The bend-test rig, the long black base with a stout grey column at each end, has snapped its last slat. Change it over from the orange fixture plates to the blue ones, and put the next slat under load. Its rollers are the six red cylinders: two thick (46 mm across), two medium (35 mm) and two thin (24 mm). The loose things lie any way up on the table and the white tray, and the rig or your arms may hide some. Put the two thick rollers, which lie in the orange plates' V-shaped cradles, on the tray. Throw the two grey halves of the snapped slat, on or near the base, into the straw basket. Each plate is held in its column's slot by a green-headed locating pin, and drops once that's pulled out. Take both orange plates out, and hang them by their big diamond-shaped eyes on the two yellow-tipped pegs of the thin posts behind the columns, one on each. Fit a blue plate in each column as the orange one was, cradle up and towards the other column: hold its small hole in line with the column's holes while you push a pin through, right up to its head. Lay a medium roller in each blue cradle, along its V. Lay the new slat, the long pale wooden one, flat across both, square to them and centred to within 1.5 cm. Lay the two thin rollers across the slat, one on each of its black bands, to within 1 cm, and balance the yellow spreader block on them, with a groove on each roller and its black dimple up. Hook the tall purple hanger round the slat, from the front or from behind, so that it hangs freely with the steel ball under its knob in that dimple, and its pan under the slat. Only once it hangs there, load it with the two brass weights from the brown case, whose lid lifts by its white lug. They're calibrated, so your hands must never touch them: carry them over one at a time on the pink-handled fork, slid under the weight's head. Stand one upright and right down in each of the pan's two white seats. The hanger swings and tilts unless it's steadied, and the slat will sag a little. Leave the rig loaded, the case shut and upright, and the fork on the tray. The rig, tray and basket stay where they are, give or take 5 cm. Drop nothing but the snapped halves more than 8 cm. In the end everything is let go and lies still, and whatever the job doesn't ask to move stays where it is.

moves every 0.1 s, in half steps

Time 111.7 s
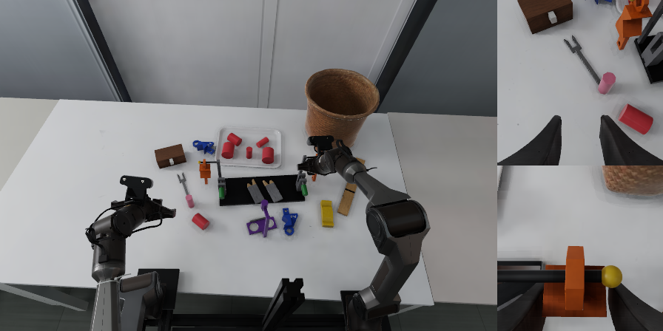C556 R563713392501590544600496507047 L437689345510575565599500485031

R502502496 L496490506
R502502498 L494490506
R502502498 L494490506
R502502498 L494490506
R502502498 L494490506
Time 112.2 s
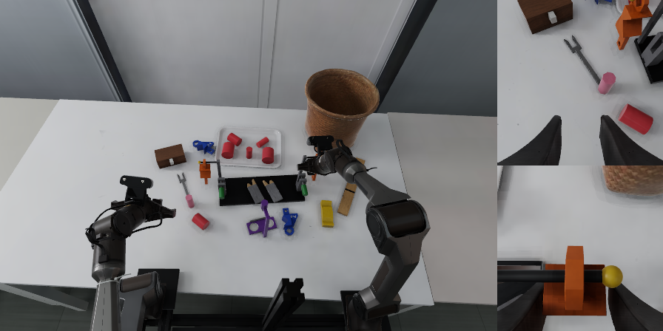C556 R563713392501590544600496507047 L437688345510575565599500485031

R502502498 L494490506
R502502498 L496492504
L496492504
L496492504
L496492504
